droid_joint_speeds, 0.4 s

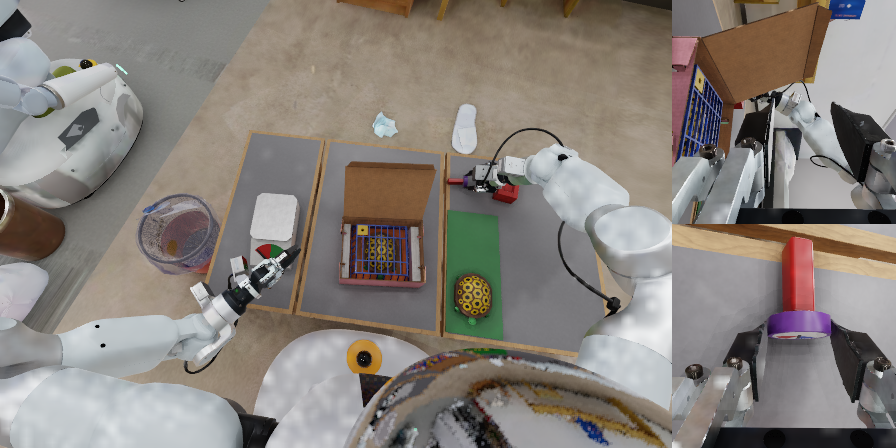R joints 24 63 -111 35 55 24 -39, 686 -278 261, 29 39 -88, 94 5 33, 38. L joints -23 -4 124 -116 -145 -12 62, 326 203 452, 76 -64 0, 0 1 100, 37. Camera 129 67 1183, 36 6 -93, 14 -99 -1

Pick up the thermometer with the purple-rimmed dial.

[0.16, -0.07, -0.01, 0.18, -0.02, -0.06, -0.01, 0.74, 0.00, 0.00, 0.00, 0.00, 0.00, 0.00, 0.00, 0.63]
